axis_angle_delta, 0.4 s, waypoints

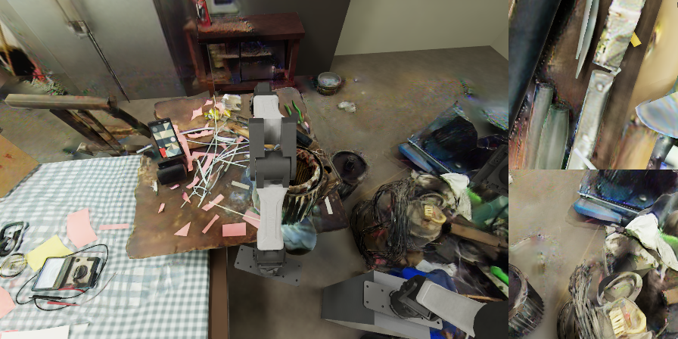R 310 -308 211, 70 -27 -66, -36 -93 1, 47. L 457 325 67, 37 -15 -92, -92 4 -38, 24. Camera -122 191 728, 51 15 -84, 27 -96 -1

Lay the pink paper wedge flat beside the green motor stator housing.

right position: 0.0 0.0 0.0; rotation: 0.13 0.00 0.99 0.1; gripper: 4.6
left position: -5.8 2.6 3.1; rotation: -0.23 0.13 0.96 31.2; gripper: 4.6
